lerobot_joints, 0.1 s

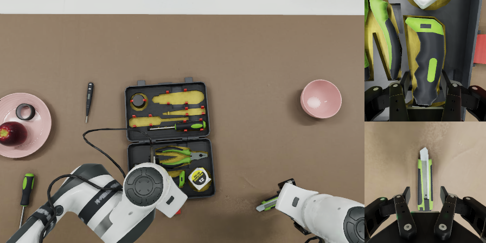R joints -2 -27 20 -161 12 135 -100, 339 -305 56, 0 0 -100, 95 32 0, 58. L joints -21 8 -24 -130 4 137 43, 400 64 17, -2 0 -100, -100 -5 2, 52. Camera 439 7 869, 16 -2 -99, -1 -100 2
{"right_j1.pos": -1.8, "right_j2.pos": -27.3, "right_j3.pos": 19.6, "right_j4.pos": -161.0, "right_j5.pos": 11.8, "right_j6.pos": 135.2, "right_j7.pos": -100.4, "right_grip.pos": 66, "left_j1.pos": -20.7, "left_j2.pos": 7.8, "left_j3.pos": -23.8, "left_j4.pos": -130.2, "left_j5.pos": 3.8, "left_j6.pos": 136.9, "left_j7.pos": 43.4, "left_grip.pos": 60}

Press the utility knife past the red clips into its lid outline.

{"right_j1.pos": -1.8, "right_j2.pos": -27.3, "right_j3.pos": 19.6, "right_j4.pos": -161.0, "right_j5.pos": 11.8, "right_j6.pos": 135.2, "right_j7.pos": -100.4, "right_grip.pos": 66, "left_j1.pos": -20.6, "left_j2.pos": 6.9, "left_j3.pos": -24.0, "left_j4.pos": -130.4, "left_j5.pos": 3.1, "left_j6.pos": 136.0, "left_j7.pos": 44.4, "left_grip.pos": 59}
